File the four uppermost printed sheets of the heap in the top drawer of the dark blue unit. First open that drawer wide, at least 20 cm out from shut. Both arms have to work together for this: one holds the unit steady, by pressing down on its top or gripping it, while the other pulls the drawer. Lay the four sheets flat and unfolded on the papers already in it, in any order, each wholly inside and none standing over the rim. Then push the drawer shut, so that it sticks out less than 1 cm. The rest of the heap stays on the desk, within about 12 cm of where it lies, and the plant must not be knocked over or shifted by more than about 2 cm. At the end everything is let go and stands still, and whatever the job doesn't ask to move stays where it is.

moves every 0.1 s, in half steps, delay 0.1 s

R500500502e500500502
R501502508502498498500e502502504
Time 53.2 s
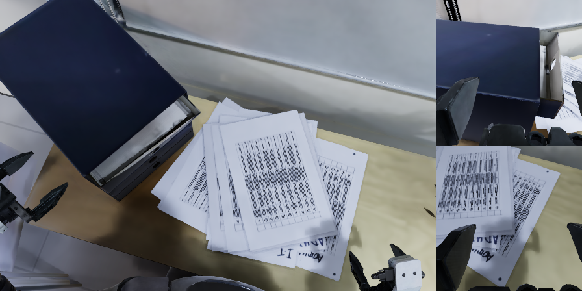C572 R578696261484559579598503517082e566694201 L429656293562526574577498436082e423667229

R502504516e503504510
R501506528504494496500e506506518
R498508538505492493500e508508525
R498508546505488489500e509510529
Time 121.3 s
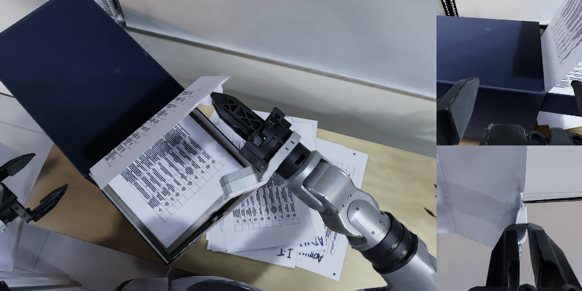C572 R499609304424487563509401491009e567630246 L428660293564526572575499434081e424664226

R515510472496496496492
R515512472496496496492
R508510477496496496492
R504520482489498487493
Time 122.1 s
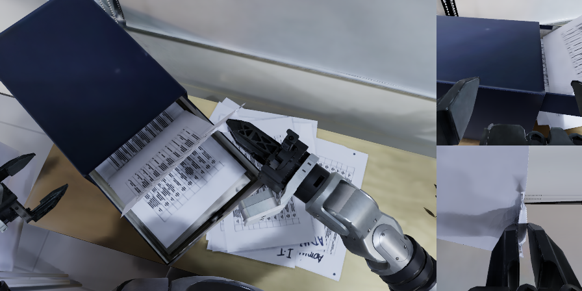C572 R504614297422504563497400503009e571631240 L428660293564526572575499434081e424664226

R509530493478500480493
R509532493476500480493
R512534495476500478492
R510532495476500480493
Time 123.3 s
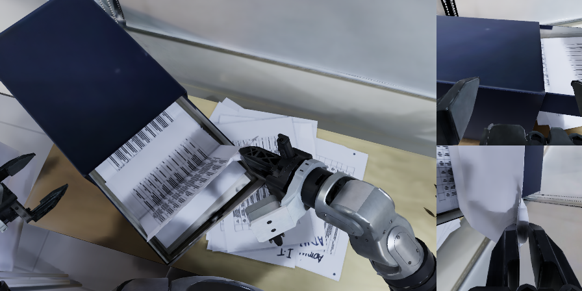C572 R509629291434555551462417540009e568628239 L428660293564526572575499434081e424664226

R512532495476500478492
R504532502483502486492
R497532508489502491493
R491534511493500495492
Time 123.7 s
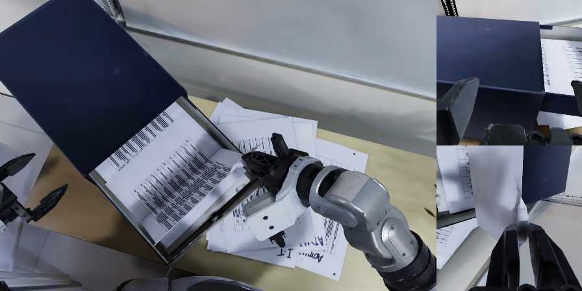C572 R511634290440567544454426549009e566626241 L428660293564526572575499434081e424664226

R489534513493500495493
R491534513493500495493
R493532513493500495492
R497526510495500494493
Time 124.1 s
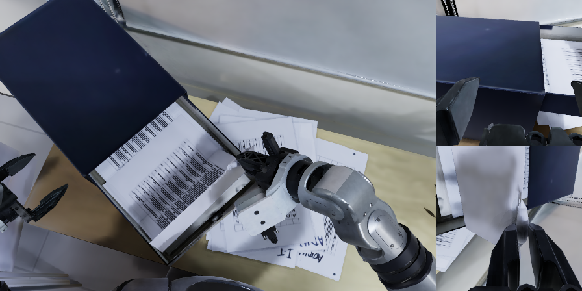C572 R509638291441569541452429552009e565626243 L428660293564526572575499434081e424664226

R497524510495500494492
R497524510497502494493
R495524511
R497522508496500496493
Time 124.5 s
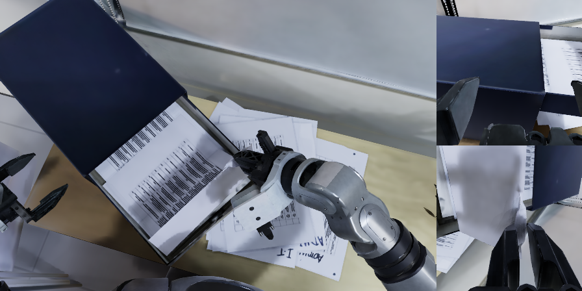C572 R508641292442571540451430553009e565626244 L428660293564526572575499434081e424664226

R497520508
R497518508496500496492
R497516508
R499516506
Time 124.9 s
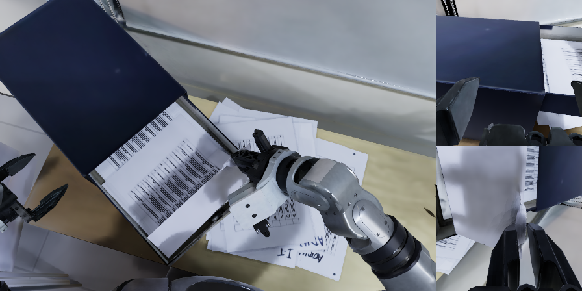C572 R507643293443572539450432554009e564626245 L428660293564526572575499434081e424664226

R499516506
R499516506498500496492
R499516506
R499514506
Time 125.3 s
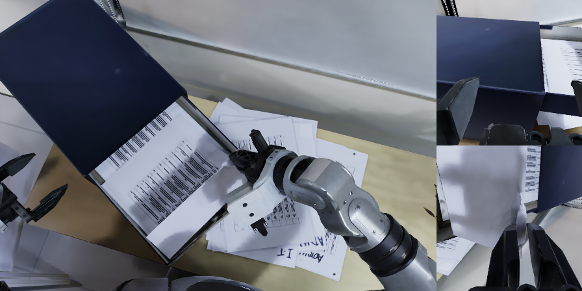C572 R506645294443573539450432554009e564626245 L428660293564526572575499434081e424664226

R499514506498502496493
R499516506
R499516506
R499516506498500496492
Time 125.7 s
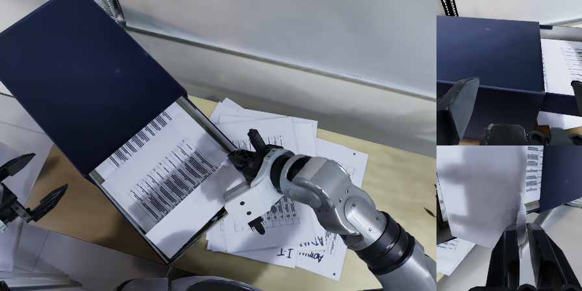C572 R506646294444574538449433555009e564626246 L428660293564526572575499434081e424664226

R499516506
R501514506
R501510506
R500508504
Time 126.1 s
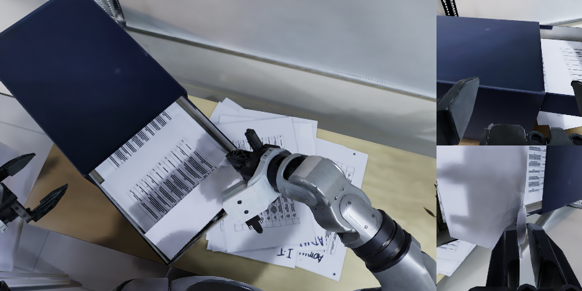C572 R505647294445574538449434555009e563626247 L428660293564526572575499434081e424664226

R500508504
R500508504
R500508504
R500506502
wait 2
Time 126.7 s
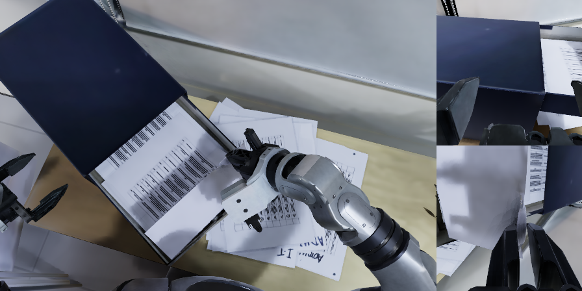C572 R505648295445575538448435555009e563627247 L428660293564526572575499434081e424664226

hold
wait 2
R495498509509500509492
R487496515522500520492
R482496518529500527493
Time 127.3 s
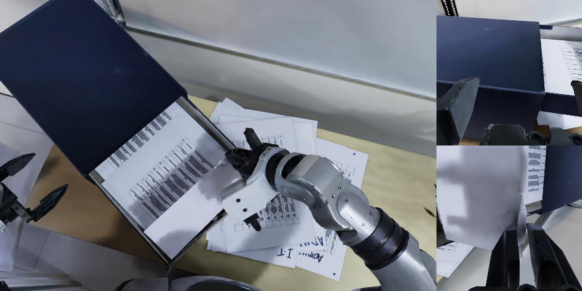C572 R505648296443572540451431554009e564627247 L428660293564526572575499434081e424664226

R480494518533498529492
R477492516533498529492
R477490516533498529492
R477490516533498529492
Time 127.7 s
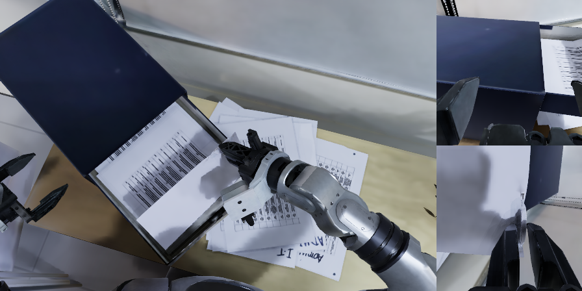C572 R502649300432553551464416540009e568631247 L428660293564526572575499434081e424664226

R479488516535500529492
R482486518535500529493
R484488518535500529492
R482488518535500529492
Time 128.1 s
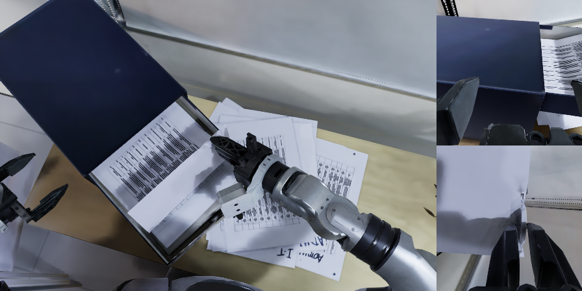C572 R498648303425529559481404523009e569634248 L428660293564526572575499434081e424664226

R479490516535500529493
R479488514535500529493
R483486516535500529492
R483484516537500529492
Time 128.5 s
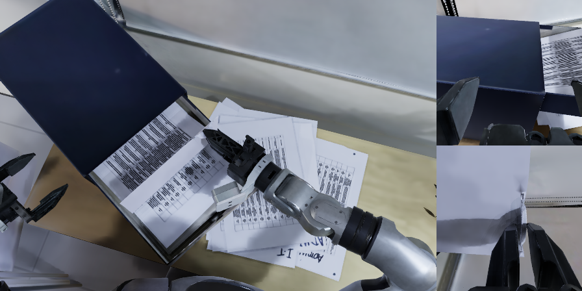C572 R495648307422504563499400504009e568638254 L428660293564526572575499434081e424664226

R483484516537500529492
R497492506515500509492
R512502495493502491492
R511504487487500485492
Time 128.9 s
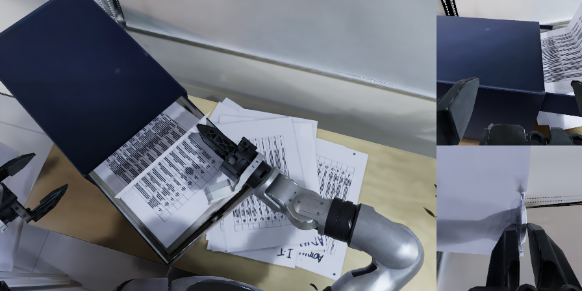C572 R493648309423488563509401492009e566641259 L428660293564526572575499434081e424664226

R506514481480498482492
R508520479476498478492
R508512483480498482492
R506518481478498480493
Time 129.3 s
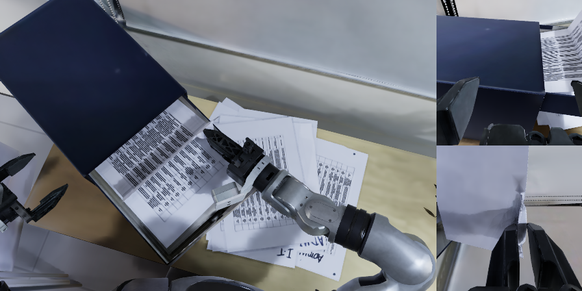C572 R495651307423504564497400503009e568638254 L428660293564526572575499434081e424664226

R508520481476498476492
R509512485480498482492
R509516485478498482492
R513518485476500478492
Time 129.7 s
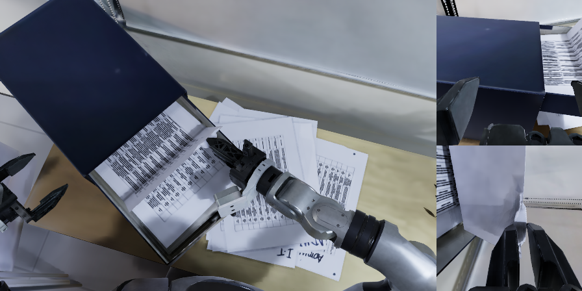C572 R497655304424523561484403517009e569636251 L428660293564526572575499434081e424664226

R513510487480500484492
R513514487480500482492
R515518487476500478492
R511510489480500482492
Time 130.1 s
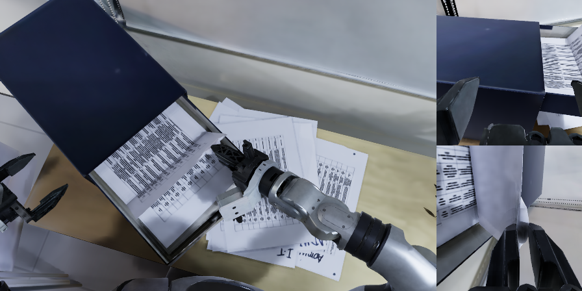C572 R499659302428540556472409529009e569634249 L428660293564526572575499434081e424664226

R513514487478500482493
R515520485476500478492
R513518487478500480492
R515522485476500478492
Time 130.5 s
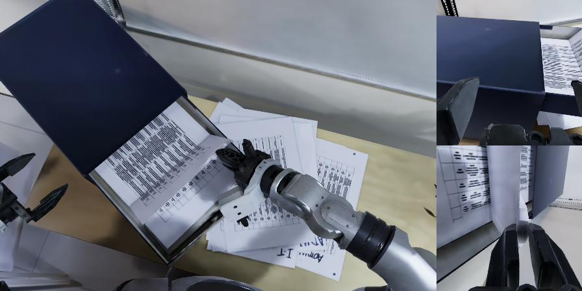C572 R501661300433554551463416540009e568633249 L428660293564526572575499434081e424664226

R514526483471500475492
R512524483476500478492
R514526483474500478492
R516532478469500475492
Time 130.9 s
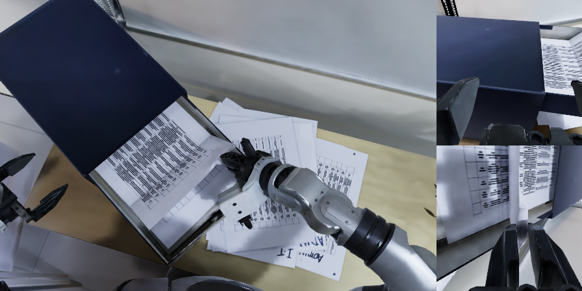C572 R503663299441568544454427550009e566631249 L428660293564526572575499434081e424664226

R512526483476500478492
R516530478472500477492
R520534476467500473492
R516526480474500478491
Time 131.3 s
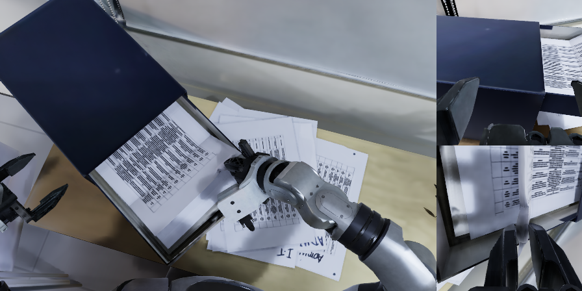C572 R505667296450580534445441559011e564629251 L428660293564526572575499434081e424664226

R511526487483500486490
R503528492487500491492
R502528498491500493493
R502530498491500493493
